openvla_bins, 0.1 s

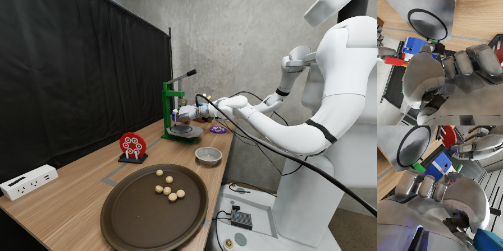R 29 -101 872, -73 24 -64, 68 24 -69, 0, tips -11 -154 235, -13 -159 236, -3 -140 142, 17 -141 135, 35 -148 125. L -33 -30 812, -17 54 82, -97 6 -24, 18, tips -57 151 221, -57 179 223, -30 149 127, -9 151 124, 10 157 116. Camera 407, -1 -94 -34

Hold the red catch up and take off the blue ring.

128 128 128 128 128 128 0 128 128 128 128 128 128 128 128 128 128 128 128 128 128 128 126 128 128 129 133 130 0 128 128 128 128 128 128 128 128 128 128 128 128 128 128 128
